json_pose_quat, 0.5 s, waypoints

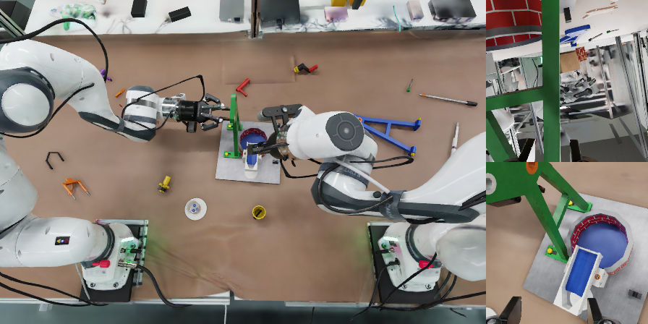R 271 -11 240, 28 38 -88, 29 -91 -30, 58. L 437 101 175, -11 -99 2, 98 -10 20, 30. Camera -10 28 930, 33 2 -94, 0 -100 -3
{"right": {"position": [0.271, -0.011, 0.240], "rotation": [0.178, -0.962, -0.118, -0.168], "gripper": 0.058}, "left": {"position": [0.437, 0.101, 0.175], "rotation": [0.527, 0.565, 0.415, -0.481], "gripper": 0.030}}

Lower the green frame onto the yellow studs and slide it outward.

{"right": {"position": [0.271, -0.012, 0.240], "gripper": 0.059}, "left": {"position": [0.443, 0.139, 0.191], "rotation": [0.460, 0.615, 0.483, -0.421], "gripper": 0.029}}
